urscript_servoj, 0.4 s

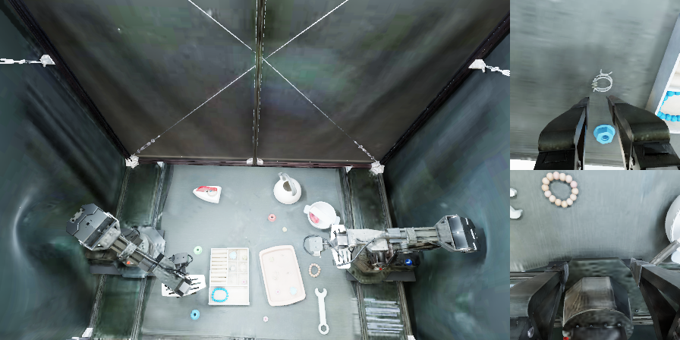R joints -1 -35 51 0 74 -1, -2 -310 133, 1 -1 -100, 100 3 1, 62. L joints -31 -5 44 0 51 -134, -144 243 47, 0 0 -100, 22 -98 0, 17. Camera -221 12 1251, 44 -1 -90, 2 -100 2
servoj([-0.0093, -0.6116, 0.8882, -0.0065, 1.2868, -0.0118]) # right
rq_move(0) # right
servoj([-0.5415, -0.0815, 0.7634, -0.0039, 0.8904, -2.3451]) # left
rq_move(185) # left

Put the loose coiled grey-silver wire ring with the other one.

servoj([-0.5400, -0.0218, 0.8040, -0.0035, 0.7906, -2.3545]) # left
rq_move(206) # left
